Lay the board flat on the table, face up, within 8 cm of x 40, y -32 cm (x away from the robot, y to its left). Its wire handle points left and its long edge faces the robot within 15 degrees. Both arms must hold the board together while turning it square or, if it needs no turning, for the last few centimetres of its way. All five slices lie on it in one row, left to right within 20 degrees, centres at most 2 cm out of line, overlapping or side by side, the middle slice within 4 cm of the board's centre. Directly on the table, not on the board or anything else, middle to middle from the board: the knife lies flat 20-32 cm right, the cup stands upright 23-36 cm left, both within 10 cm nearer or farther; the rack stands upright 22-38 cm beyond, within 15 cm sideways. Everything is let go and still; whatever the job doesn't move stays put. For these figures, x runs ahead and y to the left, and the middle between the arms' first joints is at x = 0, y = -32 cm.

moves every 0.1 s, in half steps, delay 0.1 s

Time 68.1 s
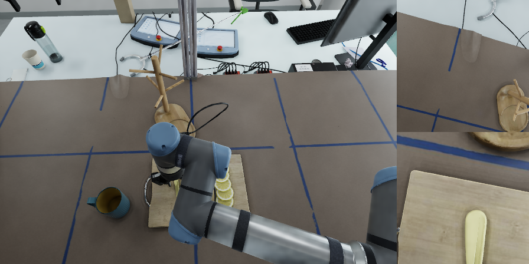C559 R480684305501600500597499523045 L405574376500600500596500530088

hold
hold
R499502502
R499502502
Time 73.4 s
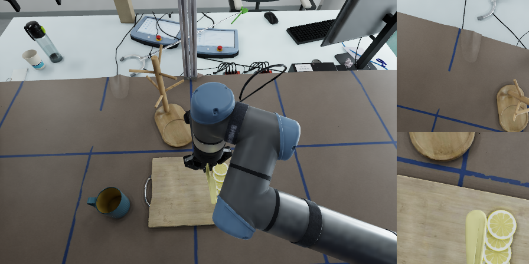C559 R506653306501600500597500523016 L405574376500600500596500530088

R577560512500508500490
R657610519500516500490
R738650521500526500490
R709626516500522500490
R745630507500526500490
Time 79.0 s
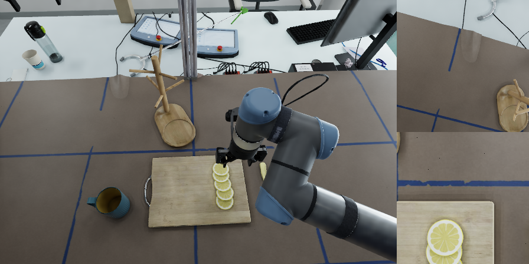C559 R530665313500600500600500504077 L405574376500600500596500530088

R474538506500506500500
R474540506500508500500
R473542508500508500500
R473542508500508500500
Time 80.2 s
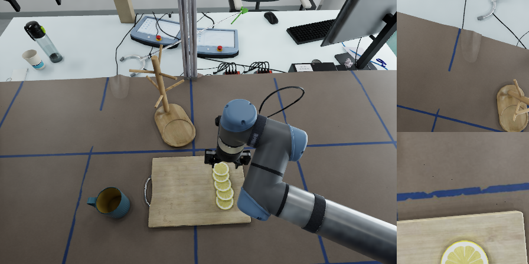C559 R521679317500600500600500495077 L405574376500600500596500530088

R484538502
R489532500
R494528500
R494520498
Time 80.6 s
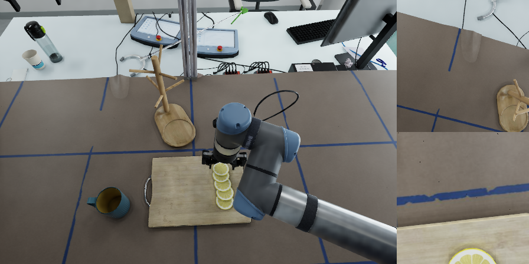C559 R520683318500600500600500493077 L405574376500600500596500530088

R497514497
R497508497500500500470
R497506497500500500470
R497504497500500500470
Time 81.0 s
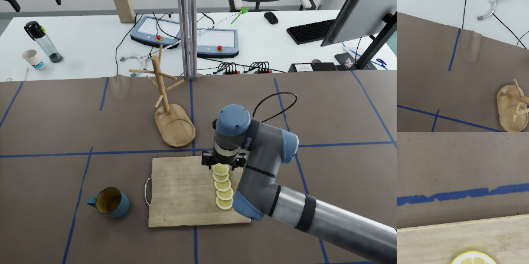C559 R519684318500600500600500493077 L405574376500600500596500530088

R497504497
R497504497498498499484
R497502497498498499491
R497490497498498499491
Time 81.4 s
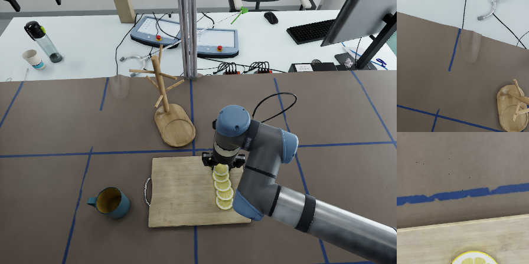C559 R519685318500600500600500493057 L405574376500600500596500530088

R499478497498500499491
R477462482
R456446471
R429432456
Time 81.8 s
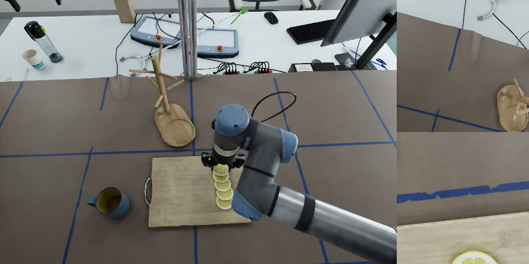C559 R519683317500600499600500493057 L405574376500600500596500530088

R411424442
R405422437
R403422436
R418448447
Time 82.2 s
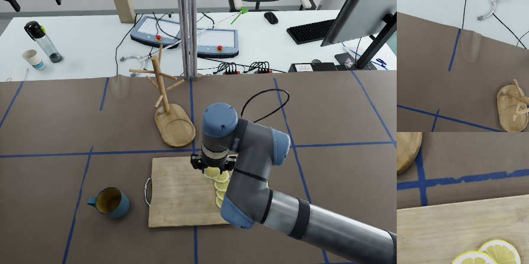C559 R509675311500600499600500493057 L405574376500600500596500530088

R435474458
R449498466
R458514472
R464524477
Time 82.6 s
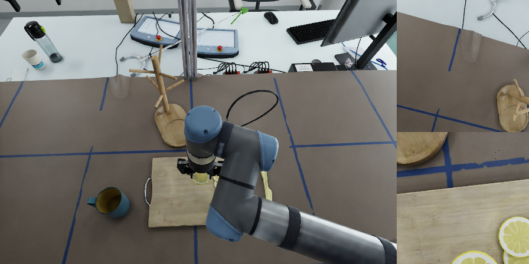C559 R501671305500600499600500493057 L405574376500600500596500530088

R473520482
R474522485
R474522485
R473526482
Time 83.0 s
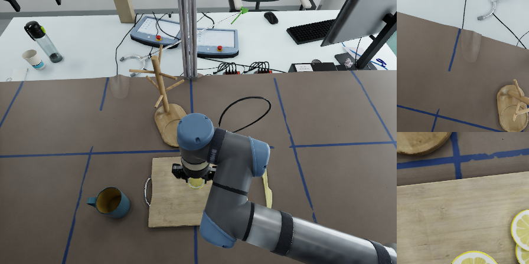C559 R497673303500600499600500493057 L405574376500600500596500530088

R469528481
R469530481
R474522485
R474522485
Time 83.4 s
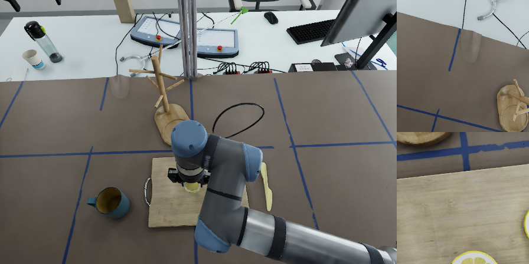C559 R494677301500600499600500493057 L405574376500600500596500530088

R474524485
R473526482
R469528481
R469530481
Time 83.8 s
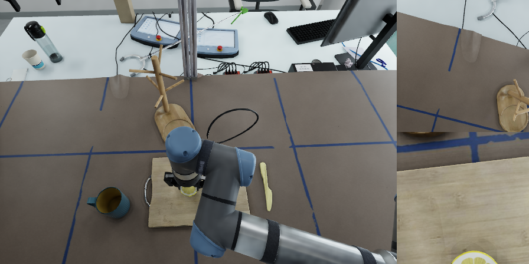C559 R491680299500600499600500493057 L405574376500600500596500530088

R474522485
R482520491
R490518494
R494514498
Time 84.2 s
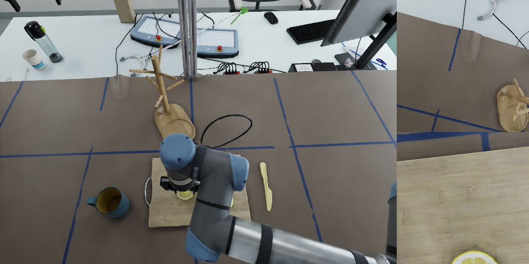C559 R488683297500600499600500493057 L405574376500600500596500530088

R496510498
R498504499502500501514
R498500499502500501510
R497492501500500500510
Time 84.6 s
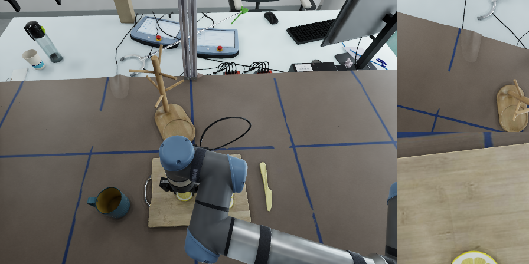C559 R487685297500600499600500493057 L405574376500600500596500530088

R500482500500500500510
R526464511500492500514
R554448522500484500510
R587432536500476500511
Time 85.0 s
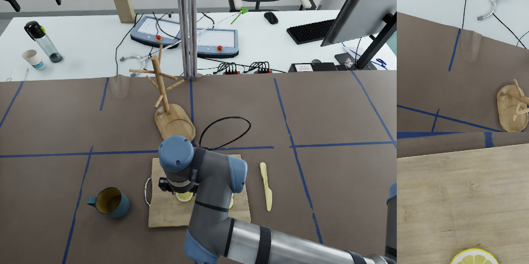C559 R487683296500600500600500494067 L405574376500600500596500530088

R611424545500472500511
R619420547500470500500
R621418547500470500500
R593438536500476500500
